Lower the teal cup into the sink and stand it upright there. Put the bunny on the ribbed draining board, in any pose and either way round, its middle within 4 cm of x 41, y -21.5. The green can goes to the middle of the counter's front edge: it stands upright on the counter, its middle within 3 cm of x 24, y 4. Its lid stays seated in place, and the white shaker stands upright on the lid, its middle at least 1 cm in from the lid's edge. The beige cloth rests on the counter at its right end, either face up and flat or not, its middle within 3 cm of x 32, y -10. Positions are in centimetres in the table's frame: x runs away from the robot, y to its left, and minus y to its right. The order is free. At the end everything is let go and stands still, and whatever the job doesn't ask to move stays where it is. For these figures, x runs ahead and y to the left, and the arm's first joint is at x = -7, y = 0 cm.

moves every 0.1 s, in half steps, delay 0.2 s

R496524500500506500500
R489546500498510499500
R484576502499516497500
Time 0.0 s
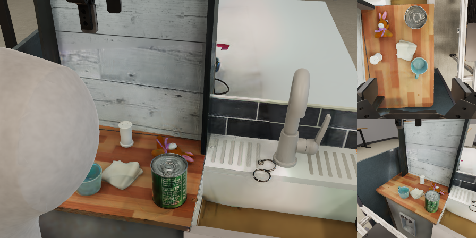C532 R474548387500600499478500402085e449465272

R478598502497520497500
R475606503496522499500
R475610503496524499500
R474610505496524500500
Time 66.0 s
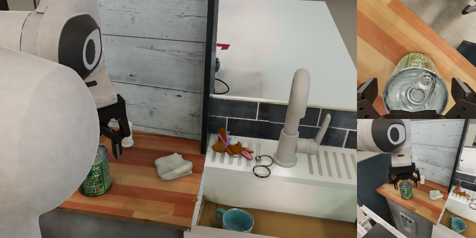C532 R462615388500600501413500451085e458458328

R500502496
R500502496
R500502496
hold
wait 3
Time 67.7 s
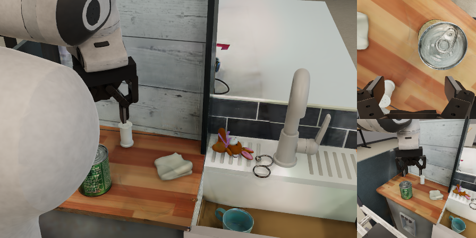C532 R466601402496599511408501460070e456457318

R528532573507508503491
R526532570506506500500
R523530563506506500500
R521528555504506500500
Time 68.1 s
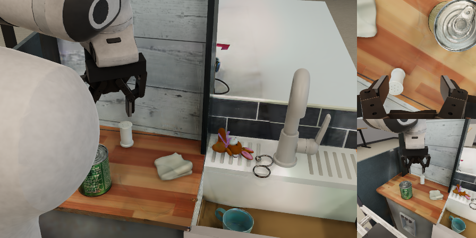C532 R469601409494599514407499463060e457457323

R520526548504504500500
R519524544504504500500
R520524542504504500500
R521524540504504500500
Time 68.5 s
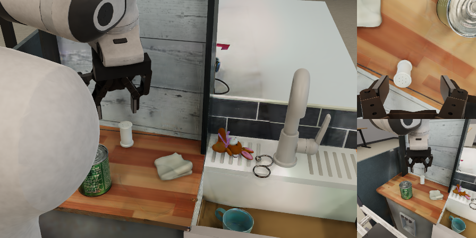C532 R470602414493598516406499465060e459459329

R521524540504504500500
R519524535
R518522531
R516522525
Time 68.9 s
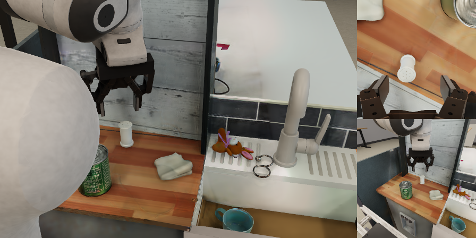C532 R471603417492598518406498467060e459459331

R515520521
R515520521
R516520519
R514520518
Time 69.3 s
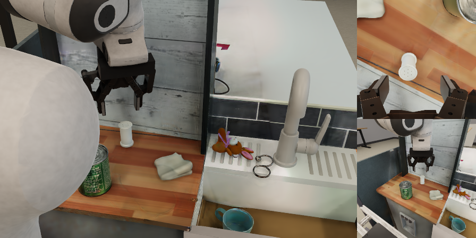C532 R471603418492598519406498467060e459460332

R510518513
R506512507
R504504501
hold
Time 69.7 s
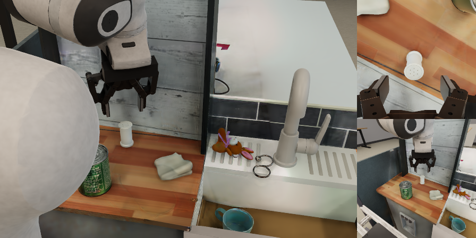C532 R473605421493598519405500468060e460461335

R499492497
R497492497
R497492497
R497492497
R497492497
R497492497
R497492497
R497492497
R496494494
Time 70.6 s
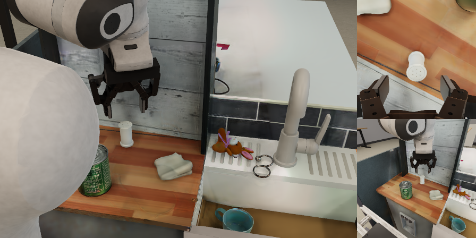C532 R474606421493598519405500468060e461461337

R497498492
R497500492
R497502492
R496502494
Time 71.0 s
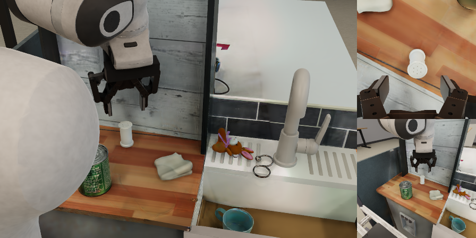C532 R474605421493598520405500468060e460461336

R497500497
hold
hold
hold
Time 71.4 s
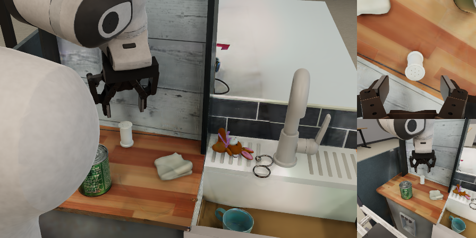C532 R473605421493598519405500467060e460461336

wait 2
R500520504
R499538508
R498540510
R499552515
R497558518
R497558525
R500556528
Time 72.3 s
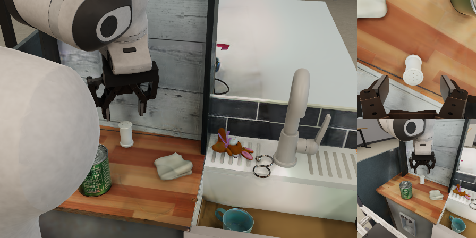C532 R473608419492598518405499468060e461462338

R502550529
R504546529
R506544530
R506542528
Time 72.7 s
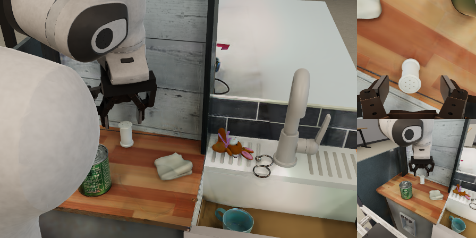C532 R472613420493598518405499468060e461464343

R506542528
R505538526
R506532524
R506528524
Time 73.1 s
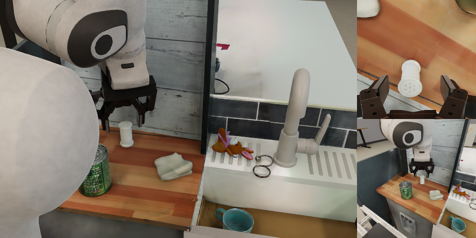C532 R472615420493598518405499468060e462465345

R506524524
R506522524
R505522521
R504524517503500499460
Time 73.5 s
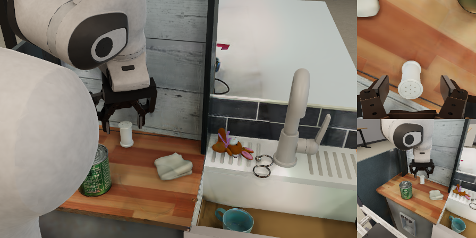C532 R472616421493598518405499468060e462466347

R503522510500500500460
R500516504500500500460
R499506502500500500460
R500498500500500500472
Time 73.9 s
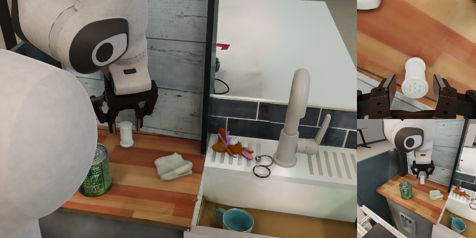C532 R473619423493598519405500468028e464468350

R500498496500500500476
R500498496498500499476
R500498496498500499476
R500498496
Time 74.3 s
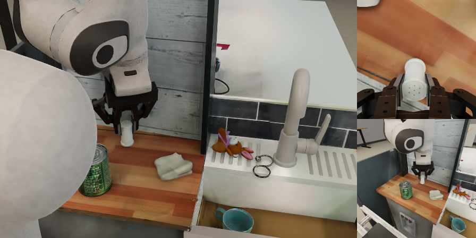C532 R473619424493598520405500468024e464468351

R500498496
R500498496
R500498496
R500498496
R500498496
R500498496
R500498496
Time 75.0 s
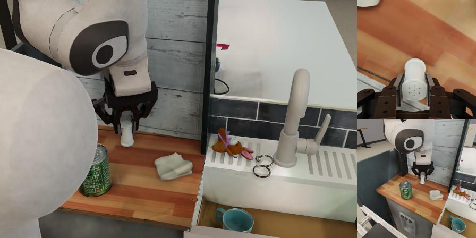C532 R473619424493598520405500467024e463468351

R500498496
R500498496
R500498496
R500498496
